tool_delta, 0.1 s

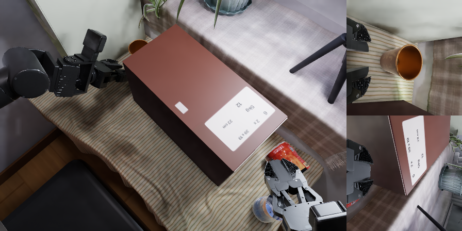R 239 584 137, -10 43 90, 97 -16 19, 0. L -169 716 497, 42 69 59, 82 0 -58, 27. Camera 768, 0 91 41, 100 0 0

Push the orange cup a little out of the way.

R501510511503501496500 L504501511501501499501
